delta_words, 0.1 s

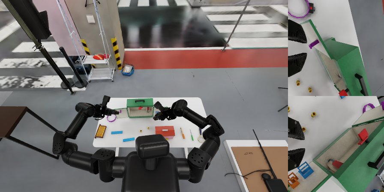R 78 1058 579, -42 84 35, 62 -2 79, 20. L -271 1013 609, 40 81 44, 87 -19 -46, 22. Camera 1263, -2 79 62, 100 2 0

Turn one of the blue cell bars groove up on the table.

R left 25 down 20 near 21 tipnear 1 ccw 7 open 5 L right 1 down 3 near 4 tipnear 1 cw 1 tipright 2 open 7
